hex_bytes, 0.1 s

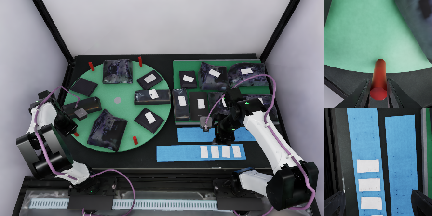R 198 812 348, -34 94 3, 6 -1 100, 69. L -423 881 405, 2 99 10, 72 5 -69, 17. Camera 965, -2 86 51, 100 2 0

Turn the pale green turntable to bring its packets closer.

78A7CA86B81B80D7EC38F8228B88048058177A8DE9
